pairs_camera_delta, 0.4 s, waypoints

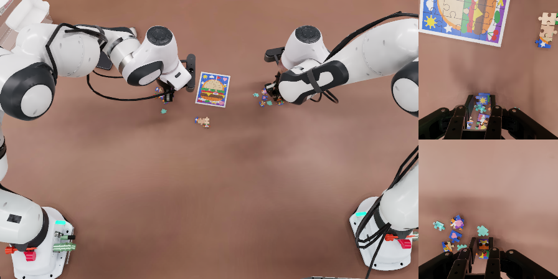R 245 -151 1427, -7 36 93, 97 -21 15, 23. L -137 -159 1427, 0 35 94, 2 94 -35, 27. Camera 1302, 0 -34 -94

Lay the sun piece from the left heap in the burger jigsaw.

R: position x=+1 y=+0 z=+2 rotation rx=+0.1 ry=-0.1 rz=+0.0 grip=+1 | L: position x=+0 y=+0 z=+1 rotation rx=+0.2 ry=-0.1 rz=+0.0 grip=-1
